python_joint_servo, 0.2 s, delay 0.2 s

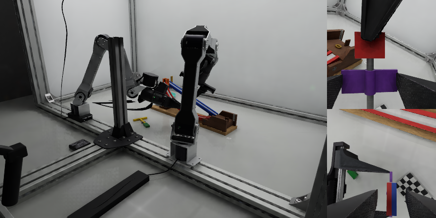R joints 18 102 81 -70 -22 3, 283 -130 154, -16 36 -92, 24 -89 -39, 32. L joints -50 115 40 61 20 -16, 256 -106 114, 32 -92 -24, -85 -38 36, 62. Camera -594 -693 500, 72 59 -36, 63 -78 0
right.servo_j([0.313, 1.784, 1.407, -1.217, -0.392, 0.049])
right.gripper.move(0.032)
left.servo_j([-0.875, 2.007, 0.691, 1.063, 0.351, -0.284])
left.gripper.move(0.062)

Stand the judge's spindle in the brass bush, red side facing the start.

right.servo_j([0.321, 1.778, 1.383, -1.190, -0.389, 0.058])
right.gripper.move(0.000)
left.gripper.move(0.020)
